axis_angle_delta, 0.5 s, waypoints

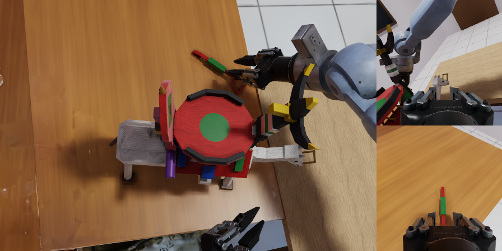R 726 -31 55, 42 50 -76, 76 -64 0, 33. L 382 -3 192, 61 -73 -31, -74 -39 -55, 26. Camera 294 213 872, 34 -16 -93, -6 -99 14

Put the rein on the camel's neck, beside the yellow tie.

right position: 1.3 1.4 -3.1; rotation: -0.91 0.27 0.31 0.2; gripper: 2.1
left position: 0.0 0.0 0.0; rotation: -0.40 0.77 0.49 0.1; gripper: 2.7
